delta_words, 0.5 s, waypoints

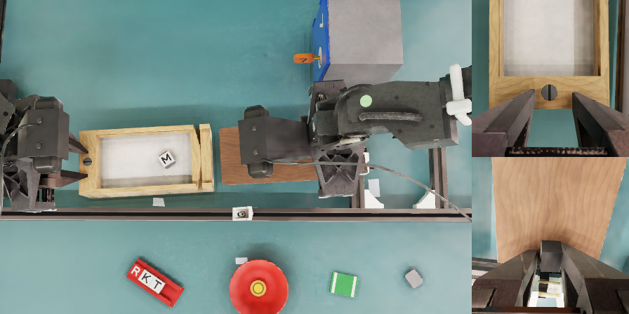R 121 736 143, 0 100 0, -7 0 100, 15. L -232 729 124, 54 84 2, 4 0 -100, 29. Camera 804, -1 98 18, 100 1 0

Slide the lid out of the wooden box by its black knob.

R right 3 down 11 near 6 tipaway 0 close 15 L left 1 up 5 tipleft 1 close 1
